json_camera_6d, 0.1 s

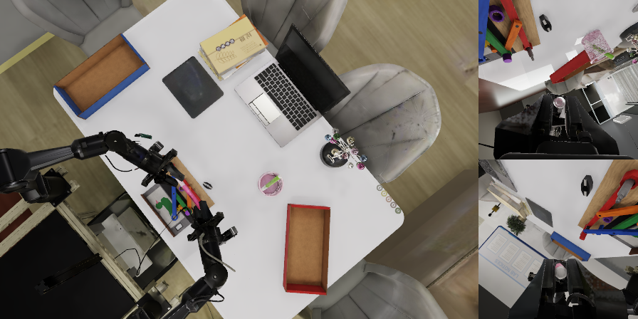R -121 149 879, -27 -80 53, -64 56 52, 12. L -195 63 880, 73 53 44, 69 -61 -39, 13. Camera 1063, 0 -9 -100
{"right": {"position": [-0.121, 0.149, 0.879], "rotation": [0.721, 0.199, 0.664, -0.638, 0.563, 0.524], "gripper": 0.012}, "left": {"position": [-0.195, 0.063, 0.880], "rotation": [-0.064, -0.586, 0.808, 0.685, -0.615, -0.391], "gripper": 0.013}}

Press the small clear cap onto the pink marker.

{"right": {"position": [-0.123, 0.149, 0.877], "rotation": [0.719, 0.194, 0.667, -0.639, 0.562, 0.526], "gripper": 0.000}, "left": {"position": [-0.194, 0.062, 0.878], "rotation": [-0.062, -0.585, 0.809, 0.677, -0.620, -0.396], "gripper": 0.006}}
